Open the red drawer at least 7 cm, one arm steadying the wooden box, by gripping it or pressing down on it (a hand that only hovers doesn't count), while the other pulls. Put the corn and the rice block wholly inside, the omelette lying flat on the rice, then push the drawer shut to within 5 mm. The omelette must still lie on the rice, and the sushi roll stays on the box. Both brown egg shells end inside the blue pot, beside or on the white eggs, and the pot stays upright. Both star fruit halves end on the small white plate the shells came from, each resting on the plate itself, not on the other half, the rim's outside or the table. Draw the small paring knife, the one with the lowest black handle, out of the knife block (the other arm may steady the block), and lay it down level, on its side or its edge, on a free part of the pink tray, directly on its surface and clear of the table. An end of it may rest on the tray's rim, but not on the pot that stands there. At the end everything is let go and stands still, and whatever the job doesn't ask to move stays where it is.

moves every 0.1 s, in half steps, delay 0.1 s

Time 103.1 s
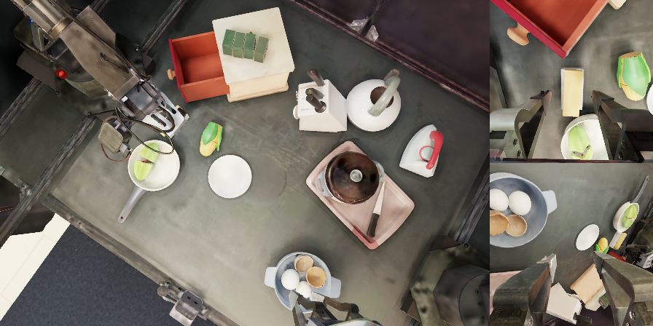C580 R522639219452582530419445519041 L455670306506600508579500438053

hold
hold
hold
hold
hold
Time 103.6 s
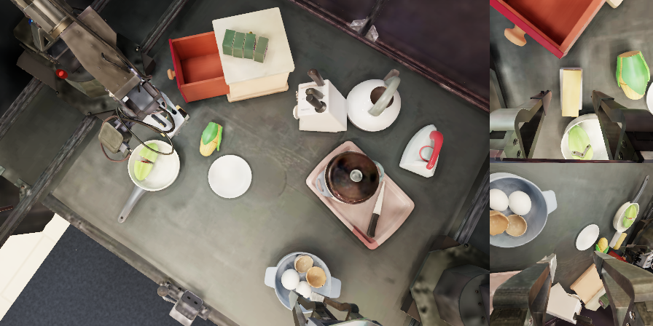C580 R522639219452582530419445519041 L456670306506600507578500438053

hold
hold
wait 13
L496506498501502502500
L490514494502504503500
L488522495503502505500
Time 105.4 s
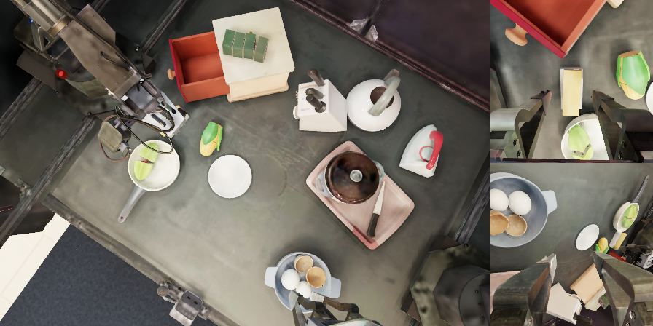C580 R522639219452582530419445519041 L455670306506600507578500438053

L489526497
L493528500
L496528500
L497528499
L497528499
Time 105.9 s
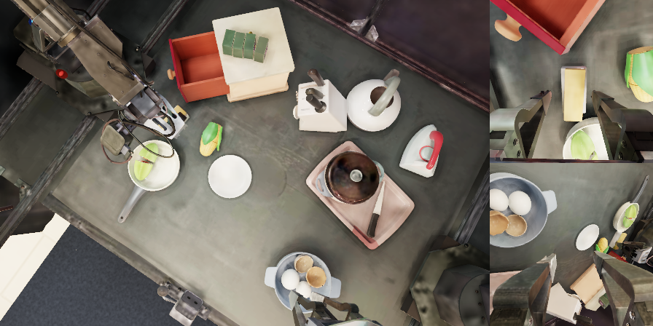C580 R522639219452582530419445519041 L454675306504600507578501437053

L498528501
L497528502
L502520499500498500500
L506510494498498497500
L502506496
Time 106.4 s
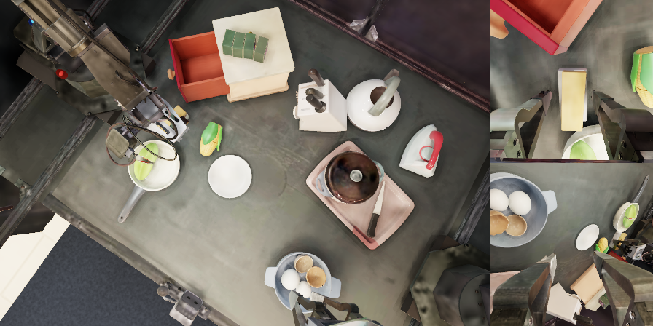C580 R522639219452582530419445519041 L455680305505600507578501437053

hold
hold
hold
L498502501
hold
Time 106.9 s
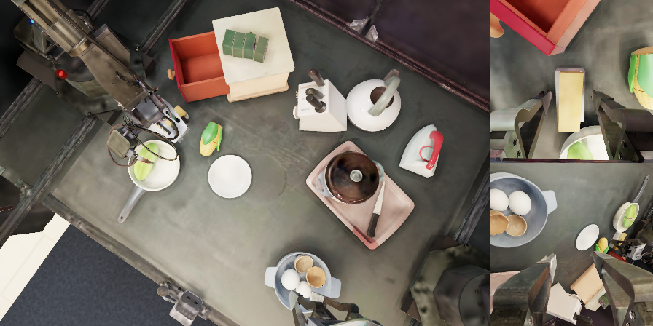C580 R522639219452582530419445519041 L455680305506600506578499437053

L498500501501500502471
L499500498501500502471
L500500500500500500483
L500500500500500500490
L499498498500500500490
